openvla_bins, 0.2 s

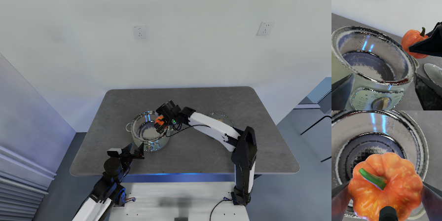R -20 73 799, -43 22 87, 67 -56 48, 79. L -150 179 717, 35 -56 75, 86 -13 -50, 72. Camera 838, -3 -66 -75

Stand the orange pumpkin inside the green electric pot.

96 126 146 129 124 124 112 141 127 121 118 135 122 177
